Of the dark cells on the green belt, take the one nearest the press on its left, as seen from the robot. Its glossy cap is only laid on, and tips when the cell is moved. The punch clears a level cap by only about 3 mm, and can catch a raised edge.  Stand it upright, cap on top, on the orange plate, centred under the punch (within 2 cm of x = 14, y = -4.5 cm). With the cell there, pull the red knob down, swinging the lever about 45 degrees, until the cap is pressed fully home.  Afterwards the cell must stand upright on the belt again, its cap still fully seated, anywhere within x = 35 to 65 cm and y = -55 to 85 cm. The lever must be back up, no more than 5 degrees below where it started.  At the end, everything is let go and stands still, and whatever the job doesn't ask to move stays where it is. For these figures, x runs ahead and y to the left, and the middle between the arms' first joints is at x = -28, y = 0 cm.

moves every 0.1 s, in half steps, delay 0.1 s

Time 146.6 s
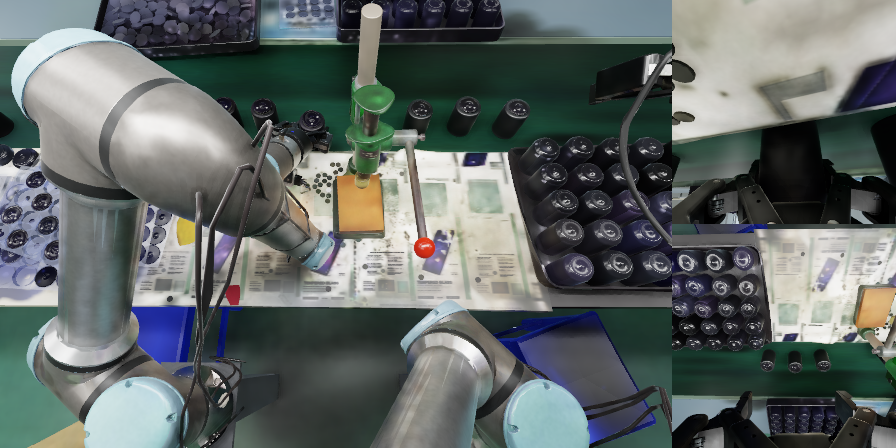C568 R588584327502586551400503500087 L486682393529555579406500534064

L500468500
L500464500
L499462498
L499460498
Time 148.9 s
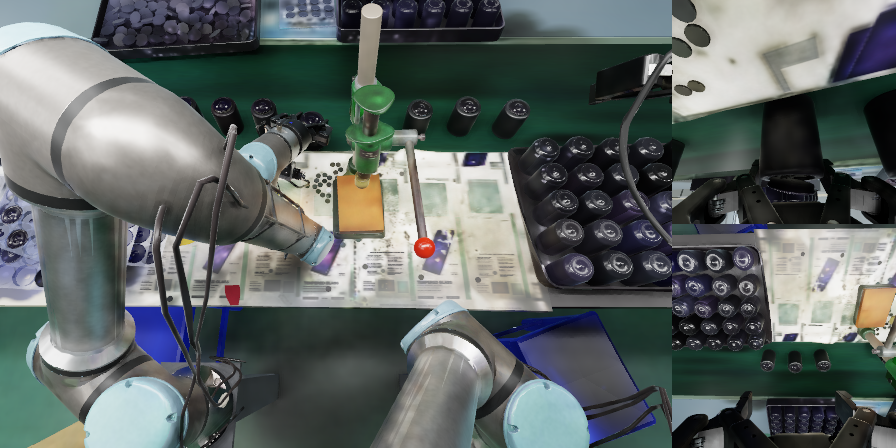C568 R588584327502586551400503500087 L486675393529555579406500534064

L500504500500500500513
hold
hold
hold
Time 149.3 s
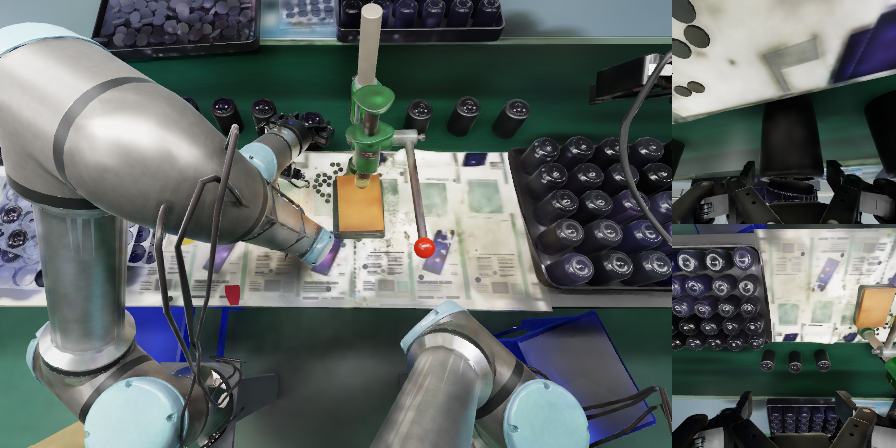C568 R588584327502586551400503500087 L486676393529555579406500534077

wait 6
L499504498
L499510498
L499512498
L497516499
L497516499
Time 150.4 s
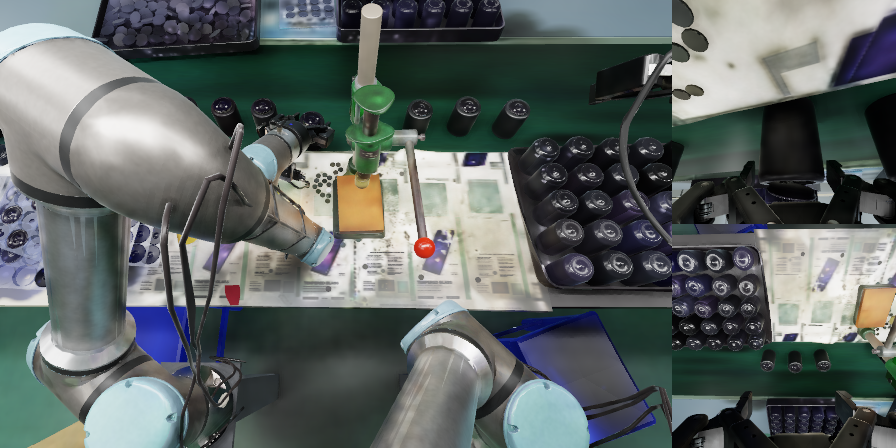C568 R588584327502586551400503500087 L486676393529555579406500534077

L498516501
L498516501
L498514501
L498512501
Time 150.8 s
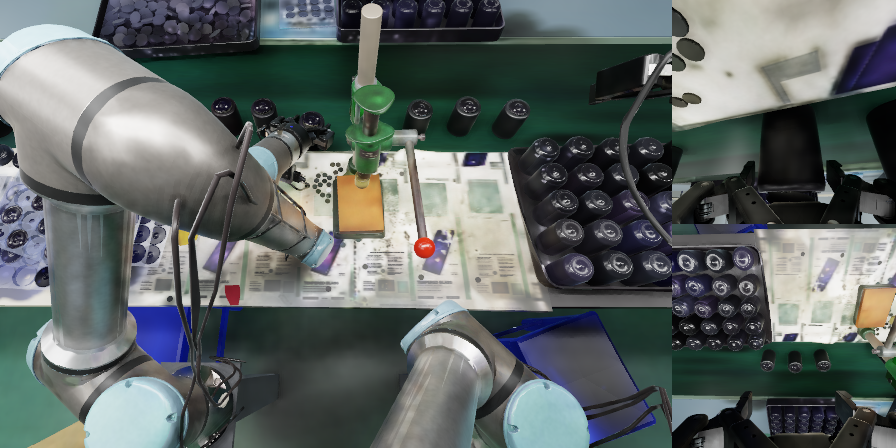C568 R588584327502586551400503500087 L486679393529555579406500534077

L498510501
L498508501
L498508501
L498508501
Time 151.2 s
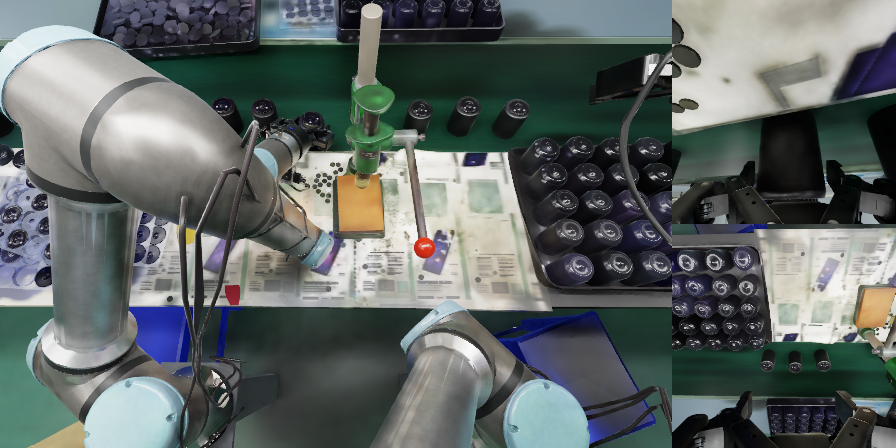C568 R588584327502586551400503500087 L486680393529555579406500534077

L500510500
L499510498
L499510498
L497508499
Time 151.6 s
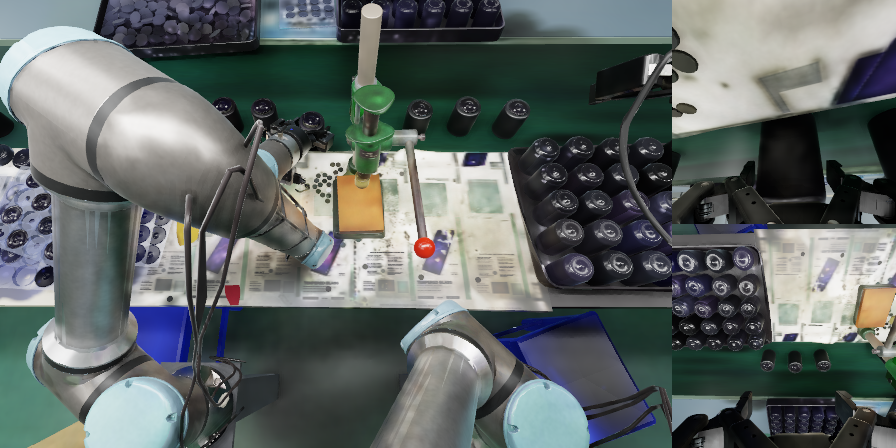C568 R588584327502586551400503500087 L486681393529555579406500534077

L498508501
L498508501
L498508501
L498508501
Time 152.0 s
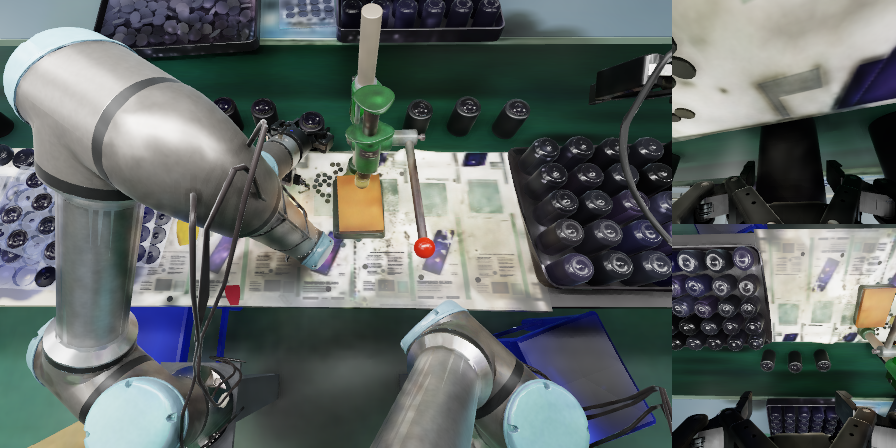C568 R588584327502586551400503500087 L486682393529555579406500534077

L500506500
L500504500
hold
hold
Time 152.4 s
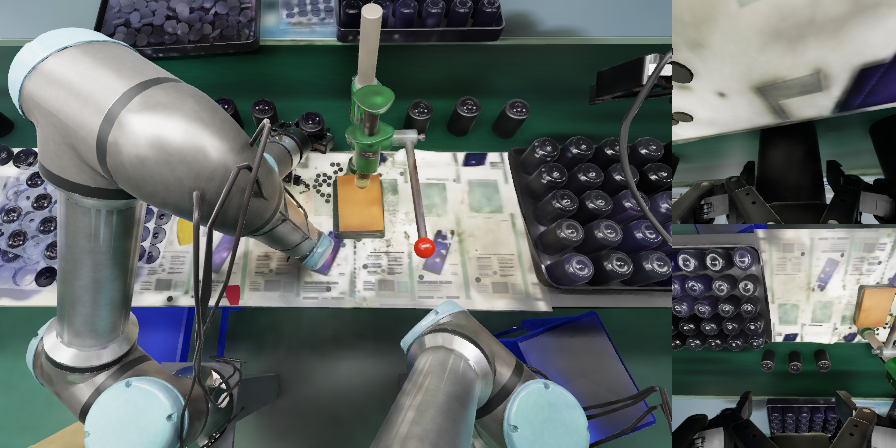C568 R588584327502586551400503500087 L486682393529555579406500534077

hold
L500502500500500500460
L500500500500500500460
L500500500500500500460
hold
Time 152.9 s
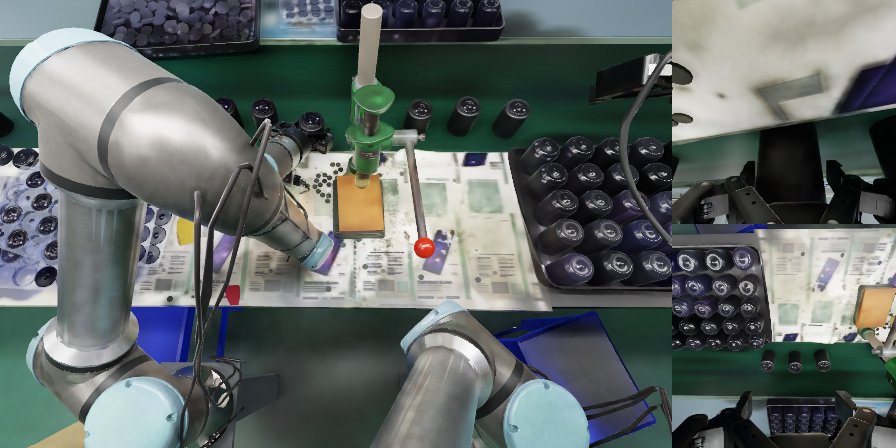C568 R588584327502586551400503500087 L486683393529555579406500534071

L500500500500500500460
L500500500500500500460
L500500500500500500460
hold
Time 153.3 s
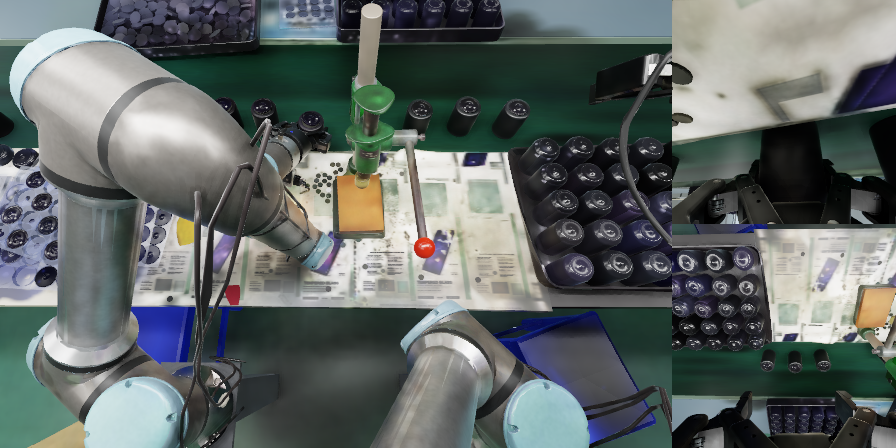C568 R588584327502586551400503500087 L486683393529555579406500534064

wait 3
L500496500
L500490500
L500482500
L500474500
L499468498
L499466498
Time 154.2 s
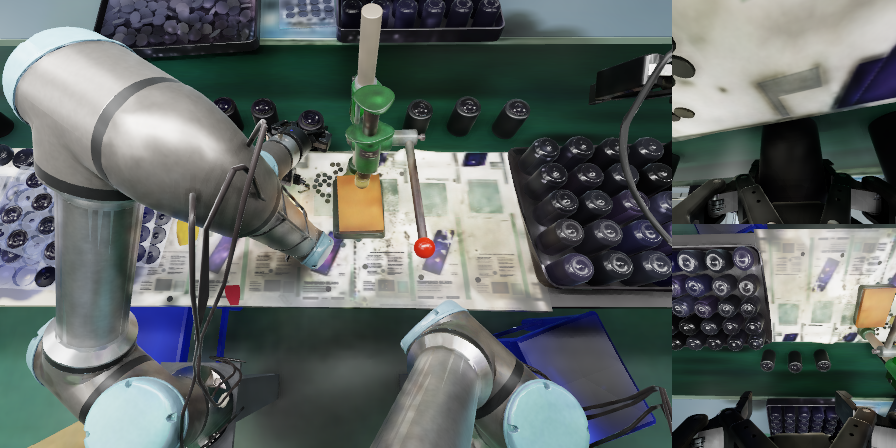C568 R588584327502586551400503500087 L486681393529555579406500534064

L500464500
L500464500
L500472500
L500480500
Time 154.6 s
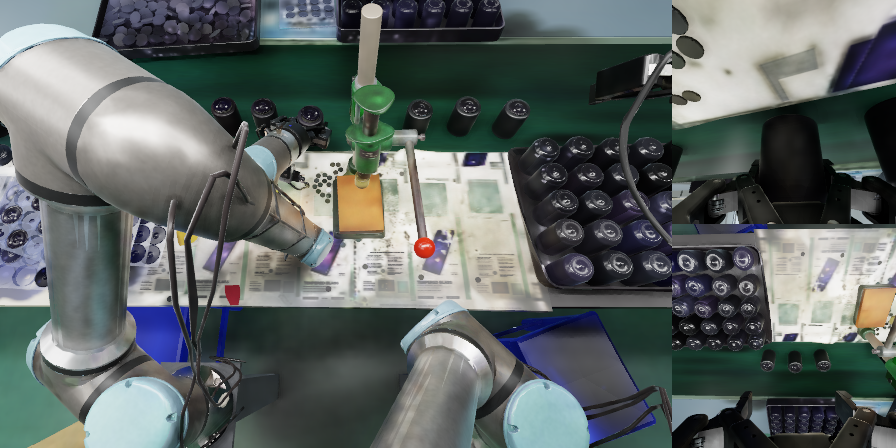C568 R588584327502586551400503500087 L486677393529555579406500534064

L500488500
L500492500
L500496500
hold
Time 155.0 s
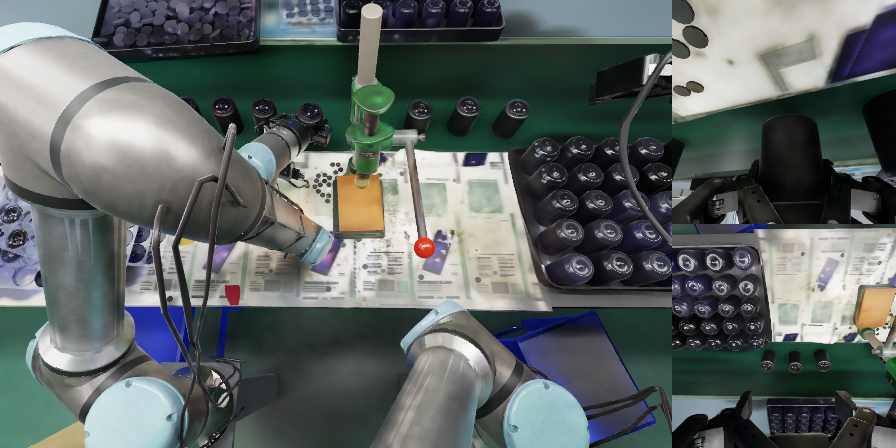C568 R588584327502586551400503500087 L486675393529555579406500534064

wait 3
R492504496 L497498492
R487508492 L498496486500502500490
R479512486 L497492478
R471516482 L497486472500504500490
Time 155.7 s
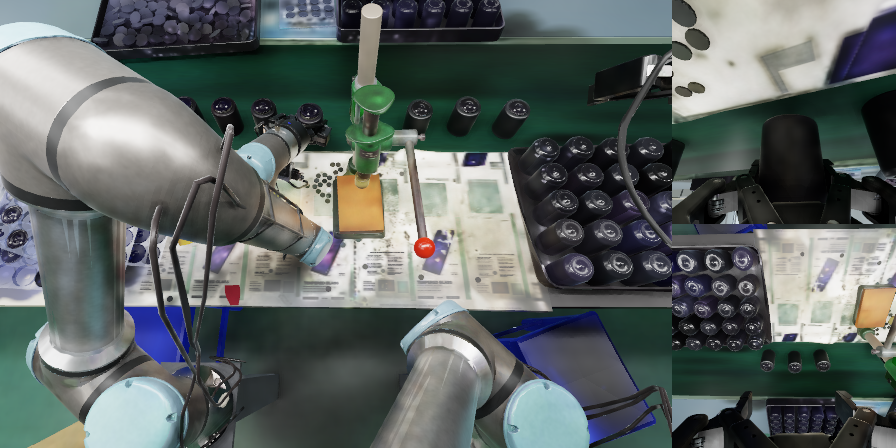C568 R587584327502586551400503500087 L485675392529555578406500534064

R468518479 L498484467
R465520478 L497484465500506500490
R465520476503500501500 L497484465
R465520476 L497484465500506500490
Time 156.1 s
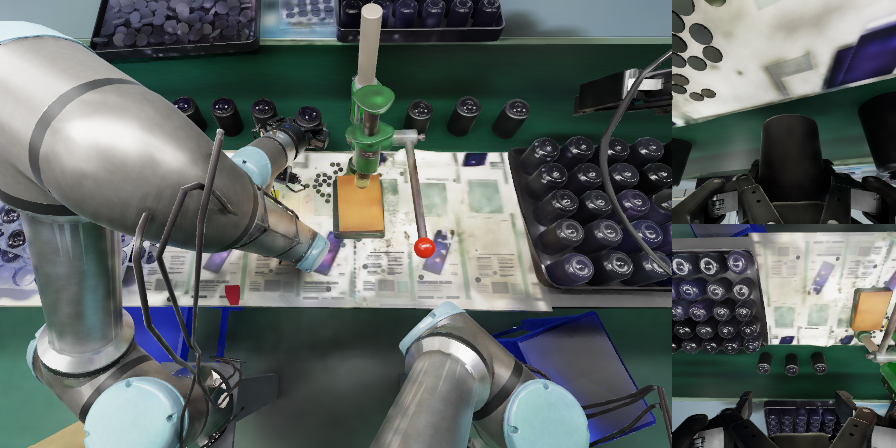C568 R584586325502586551400503500087 L485674389530555578407500536064

R465520476 L497482465
R463520476 L497482465500506500490
R463520476 L497482465
R463520476 L497482465500506500490
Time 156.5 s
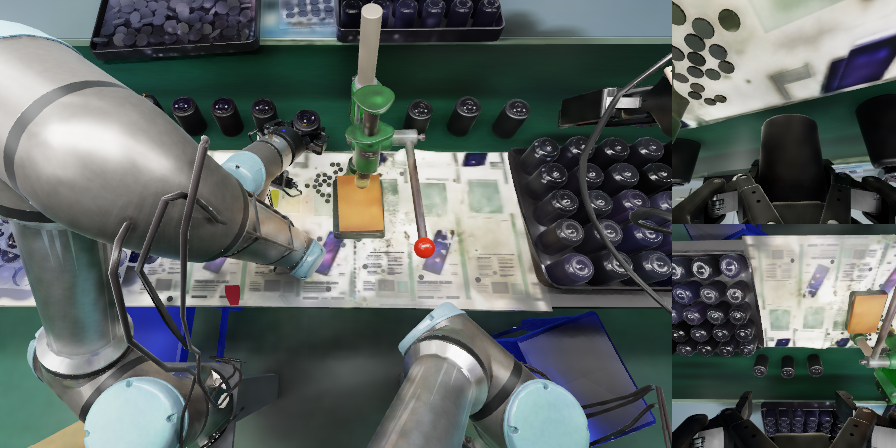C568 R579589322502586552400502500087 L484672385532555577407500538064

R463520476 L499484465
R463520476 L499484465502506499490
R465520476 L501484464502506499490
R465520476503500501500 L503486463502506499490
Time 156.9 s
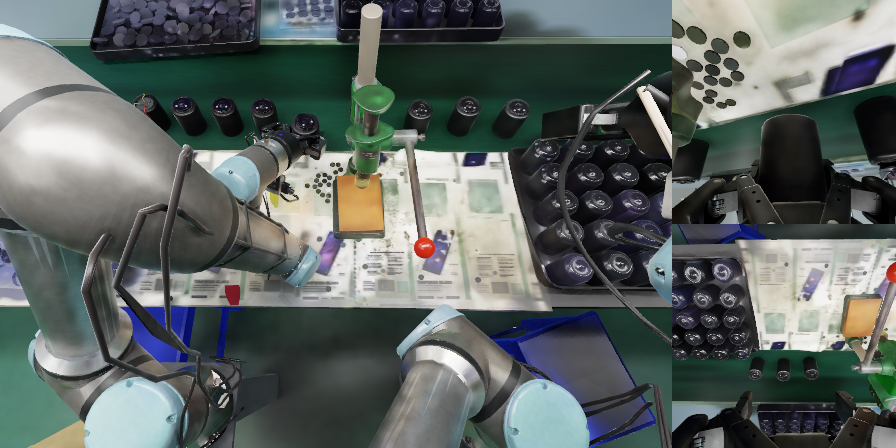C568 R575591319502586552400502500087 L484670381533555577408500539064

R465522476 L503486463500506500490
R465522476 L505486463500506500490
R463522476 L506488462500506500490
R463520476 L506488462500506500490
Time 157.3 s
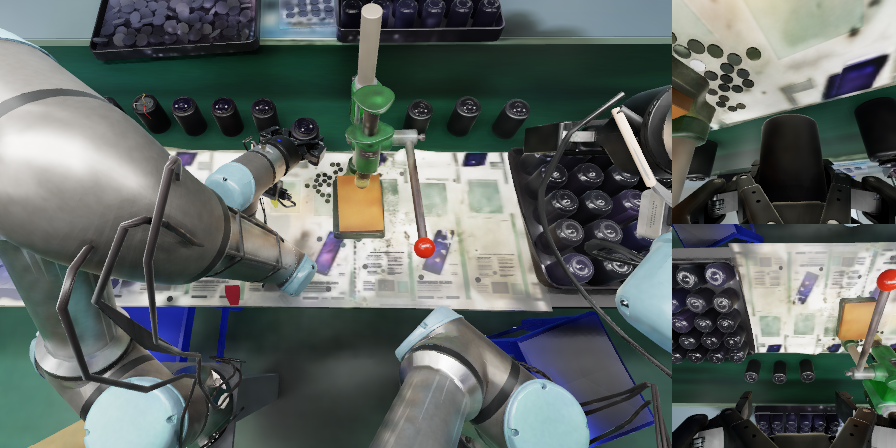C568 R571593316502585552400502500087 L484668377535555576409500542064

R463520476 L509490463500506500490
R463520476 L511490463500508500490
R463520478 L511490463500508500490
R465520478 L513492464500508500490
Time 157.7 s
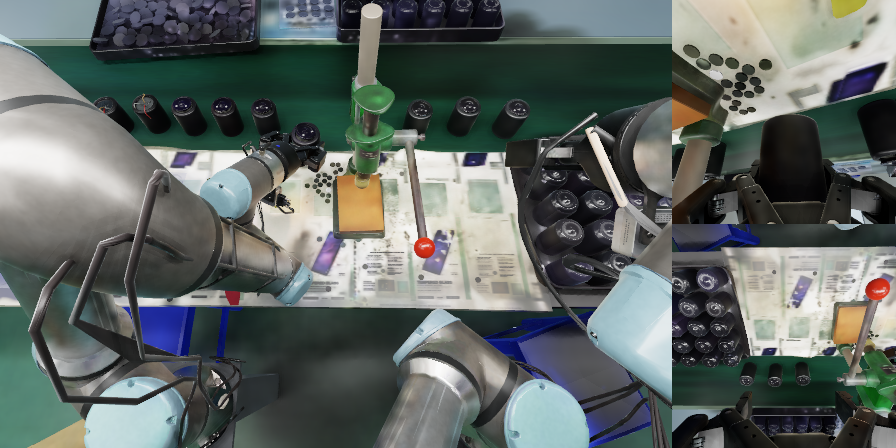C568 R566596313501585553400502500087 L485667372537555575410500544064

R465520478503500501466 L515492463500508500490
R465520476503500501466 L515494463500506500490
R465520476503500501466 L518494465500506500490
R465520476 L518496465500506500490
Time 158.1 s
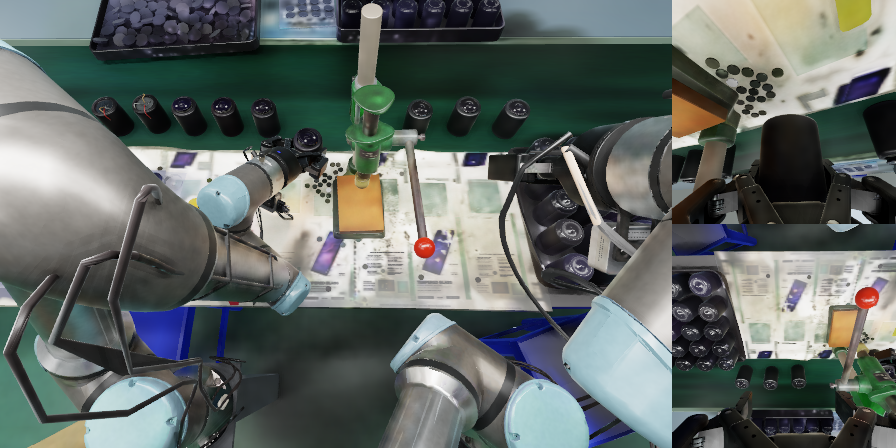C568 R562598310501585553400501500080 L487666367539555574412500547064

R465520476502500499480 L518496467499506498490
R465520476 L520498466499508498490
R463520476 L521498468501508497490
R463520476 L523498467502508499490
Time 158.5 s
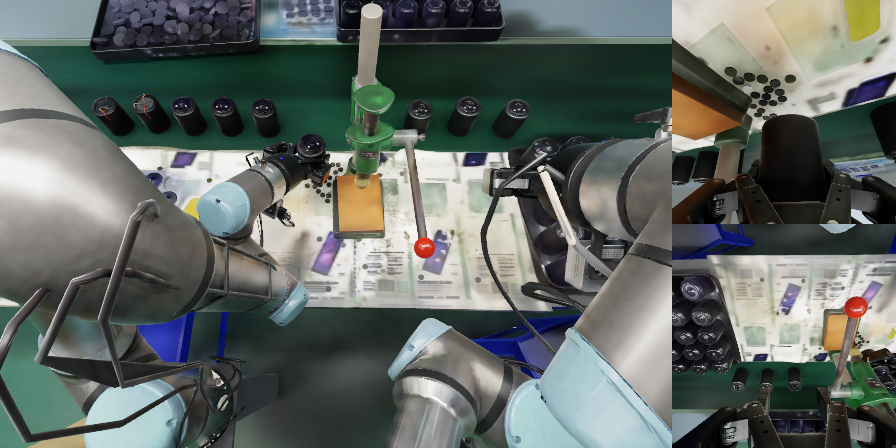C568 R558600308501584554400501500053 L489666363541555572413500550064

R463520476 L523498467502508499490
R465520478 L523500467500506500490
R465520478503500501500 L523500469500506500490
R465520478 L523500469500506500490
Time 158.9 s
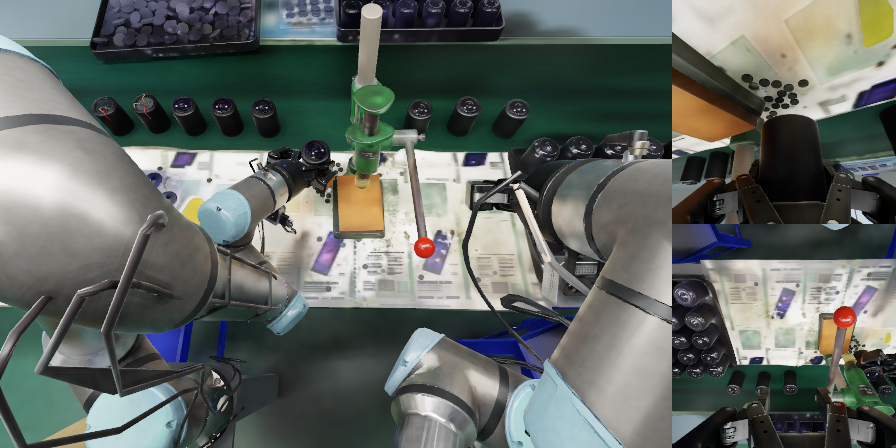C568 R553603305501584554400501500053 L492666359544555571415500552064

R465520476 L523500469500506500490
R465520476 L523500469500506500490
R465520476 L523500469500508500490
R465520476 L523498469500508500490
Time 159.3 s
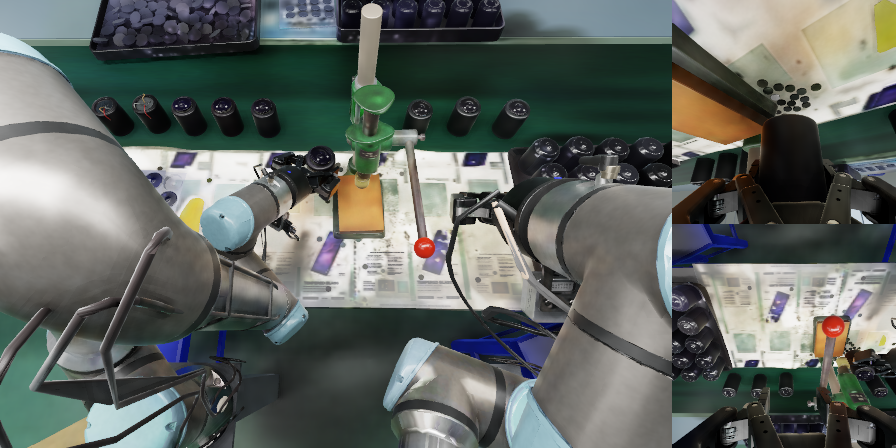C568 R549605302501584555400501500053 L494666355546555570416500555064

R465520476 L523498469500508500490
R465518478 L523498469500506500490
R473514483 L517500475
R474514485 L516500478500504500490
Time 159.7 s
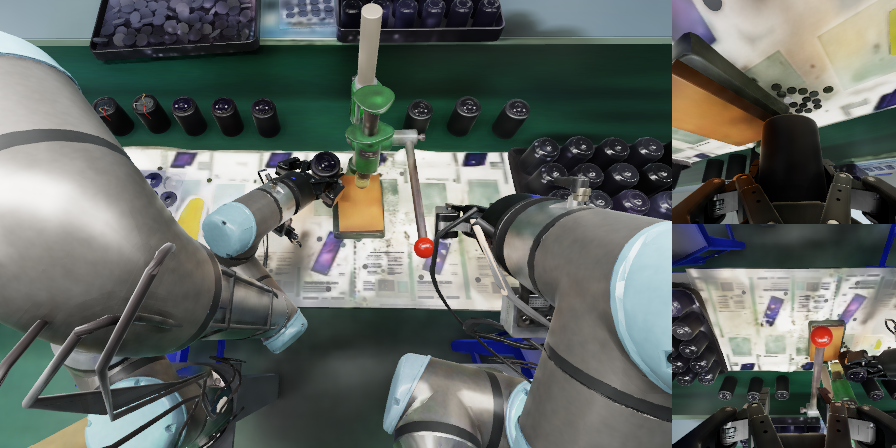C568 R545607299501584555400501500053 L497666352548555569418500557064

R477514487501500502500 L514500479
R477514487 L515500480499504498490
R479514486 L515498480
R479514488 L515498480499504498490
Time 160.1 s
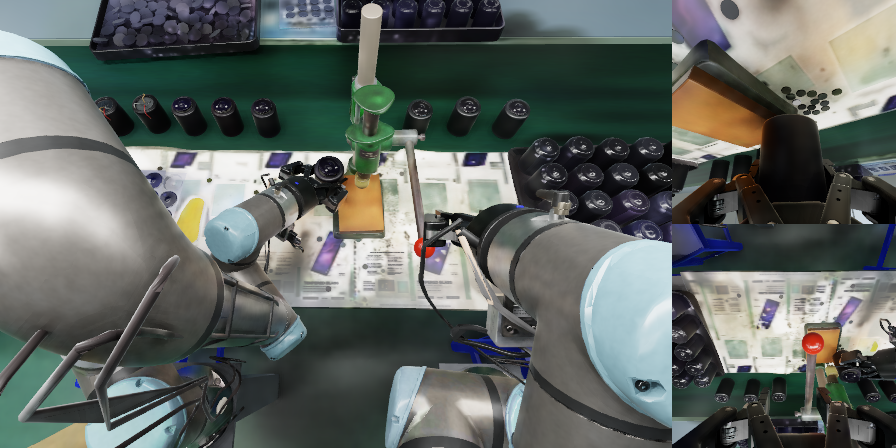C568 R542609297500583555400500500053 L499666349549555568419500558064

R481512487 L513498483
R482512489 L511498484500504500490
R487508492 L509500489
R487508492 L509500489
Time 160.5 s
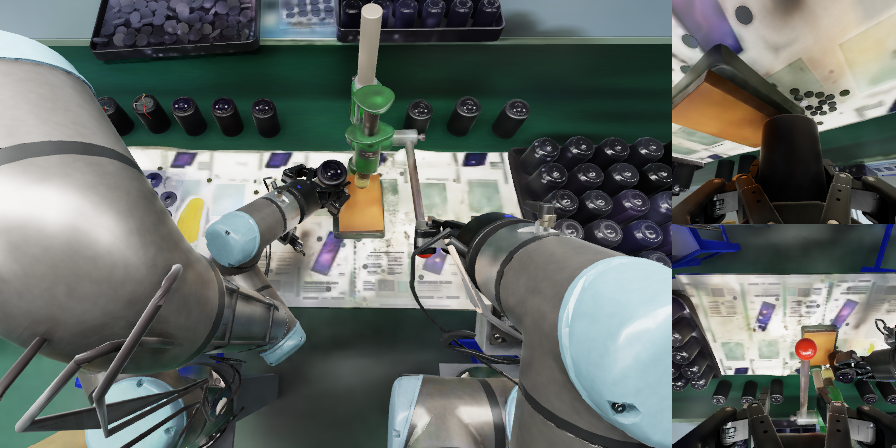C568 R540610296500583555400500500053 L500666347550555567420500560064

R489508493 L508500491
R489508493 L508500491502502499490
R490508495502500499500 L508500491
R490508495 L506502492
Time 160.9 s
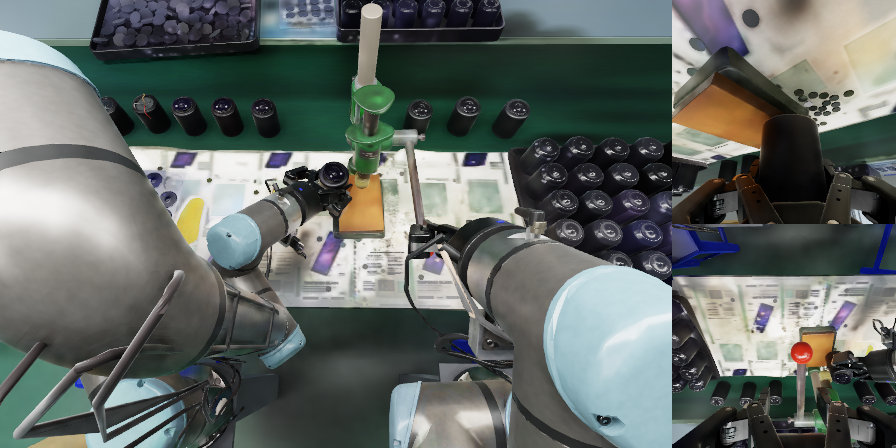C568 R538611295500583555400500500053 L501666346550555566420500560064

R492506494 L506504494
R492506494 L506504494500502500490
R494506496 L504502494
R494506496 L504504494
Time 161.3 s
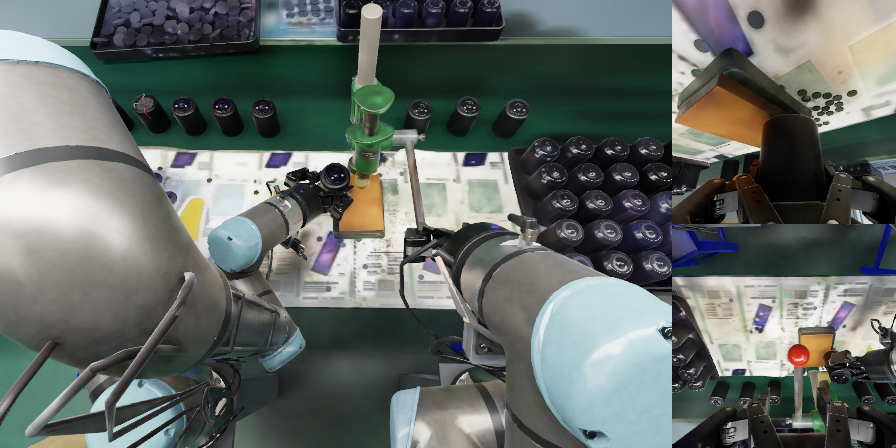C568 R537611294500583556400500500053 L502666345551554567421500561064

R494506496 L505504496
R492504496 L505504496
R492504496 L505506496
R493504498 L503506497
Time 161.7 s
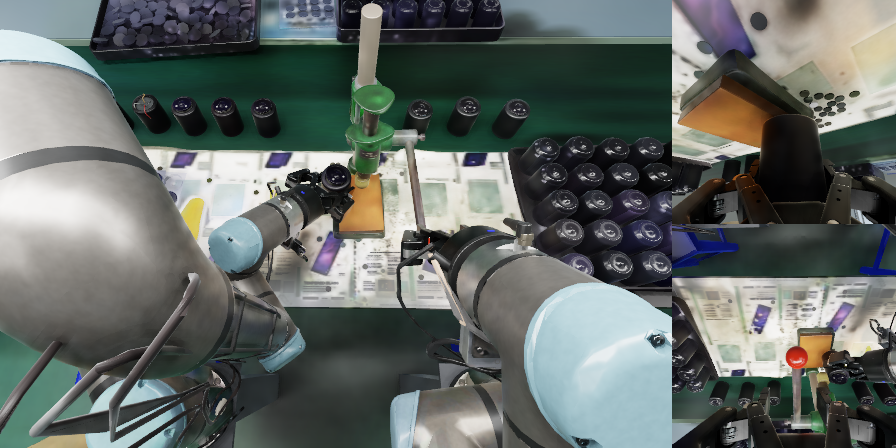C568 R536612294500583556400500500053 L503666344551555566421500561064

R493506498 L504506499
R495506497 L504506499
R494506496 L504506499
R494504496 L504506499
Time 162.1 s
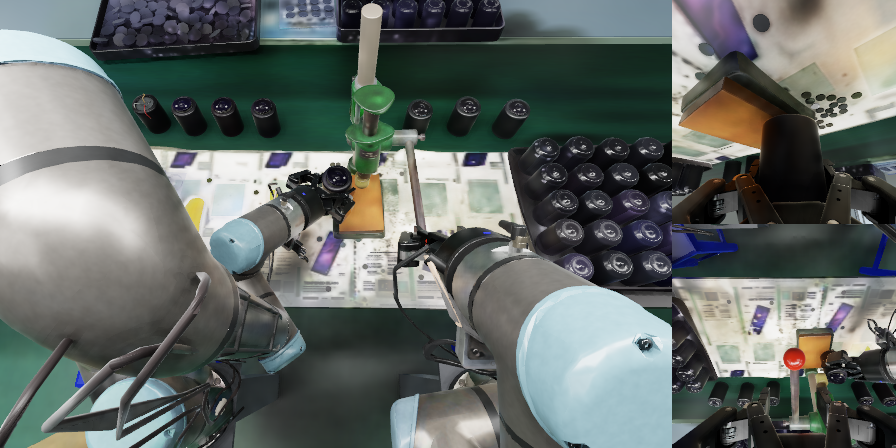C568 R535612293500583556400500500053 L503667344551555566421500561064

R495504497 L504504499
R497504499 L502502499
hold
hold
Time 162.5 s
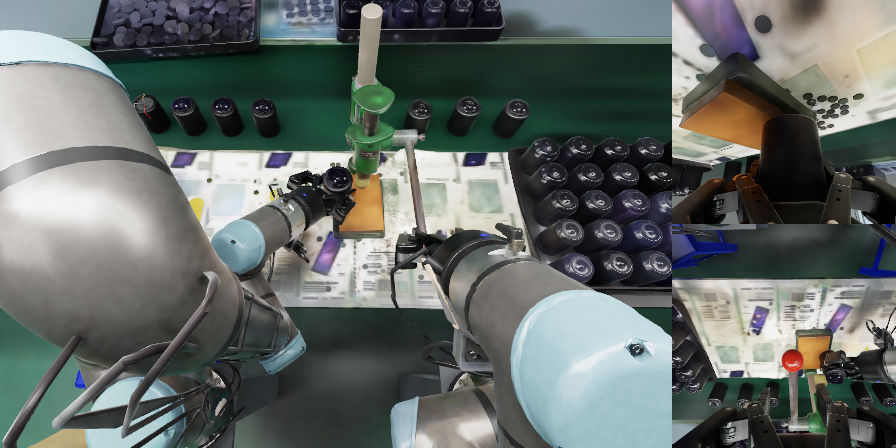C568 R535612293500583556400500500053 L503668344551555566421500561064

hold
R500510500496500501500 L508500497
R499520498494500500500 L511500496
R499530498490500501500 L519500494
R499540496485500501500 L523500494
R497546497484500501500 L527500493
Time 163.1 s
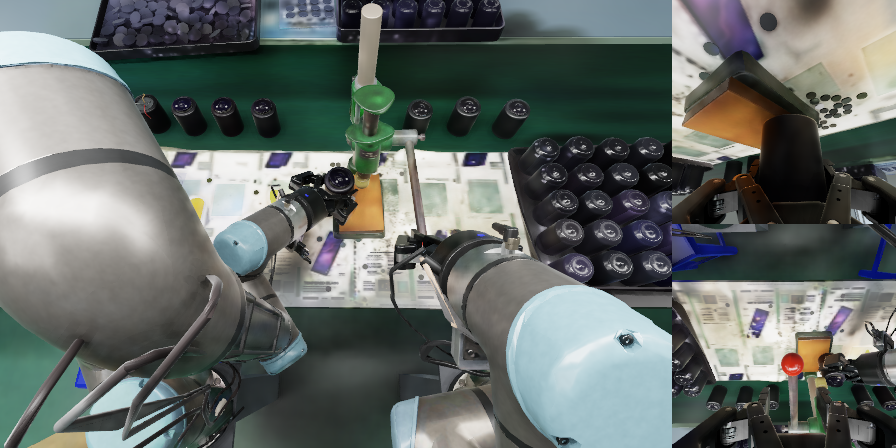C568 R535614293500584555400500500053 L504667343552554566421500561064

R496548495483500499500 L529500492
R496550495483500499500 L531500492
R499546496483500499500 L527500493
R497544499485500501500 L527500493
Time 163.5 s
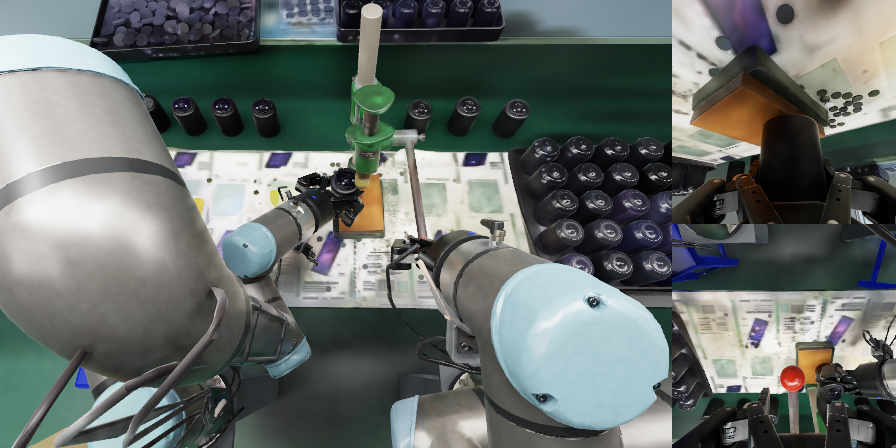C568 R534620292500587548400500500053 L508668342551555566421500561064

R498544501487500500500 L527500493
R499542504492500501500 L527500493
R499542509494500500500 L527500493
R499536511 L527500493
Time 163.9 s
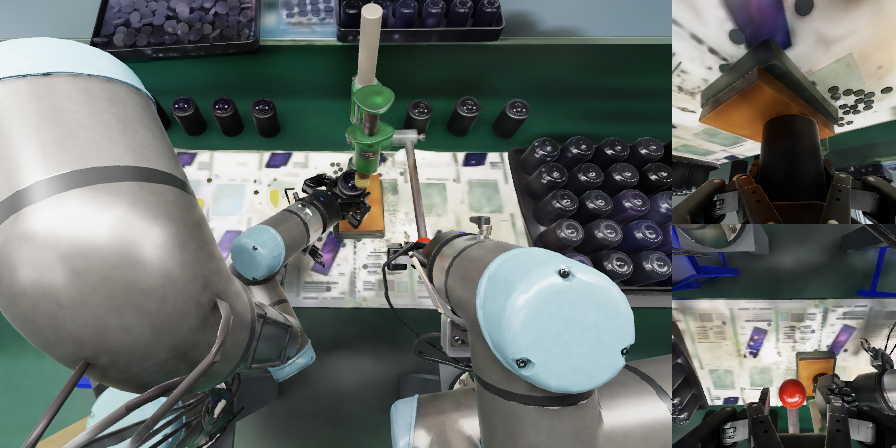C568 R534625292500590544400500500053 L511668342551555566421500561064

R500532513 L525500494
R501524508498500501460 L518502496500502500514
R500516506498500501460 L511502496500502500512
R499510504500500500460 L506502498500500500512
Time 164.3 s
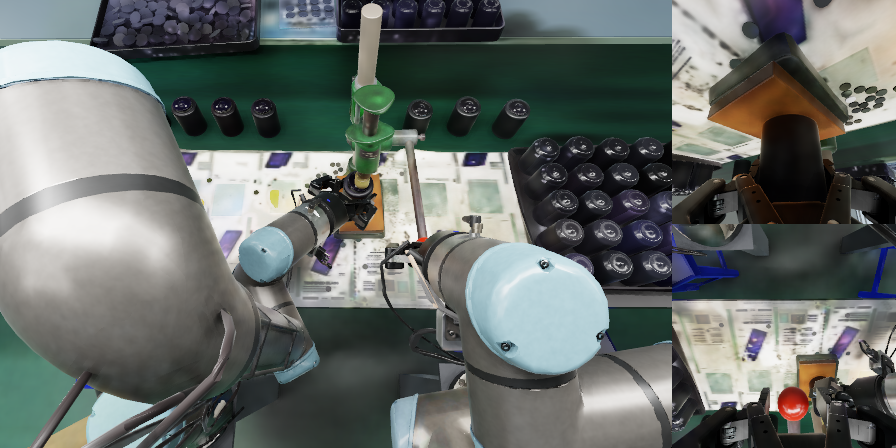C568 R534629293500590543400500500053 L514668341552554566421500561064

R501504502 L504502499500500500512
R501512502500500500460 L502502499498500501510
R499520503501500502468
R499530503501500502467
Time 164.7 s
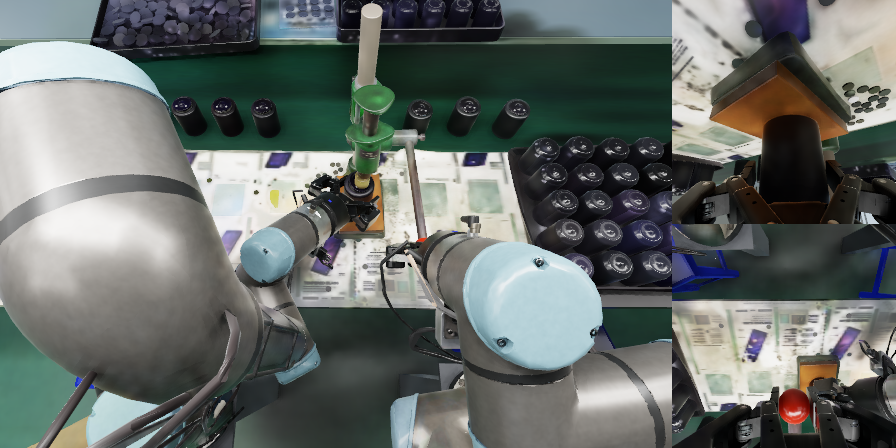C568 R534630294500591542400500500032 L515668341552554566421500562076

R499538504501500502467
R497542505
R497544505
R498546507
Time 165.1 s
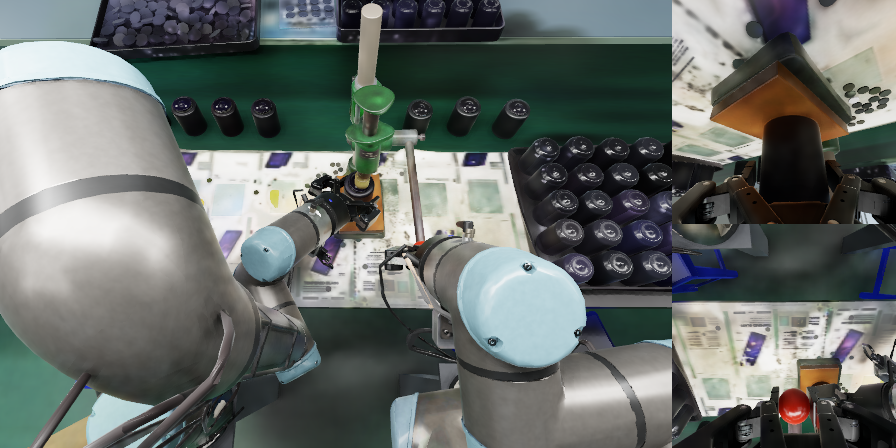C568 R534635294500591542400500500032 L515668341552555566421500562075

R497540505
R498540507
R499542509
R497544511
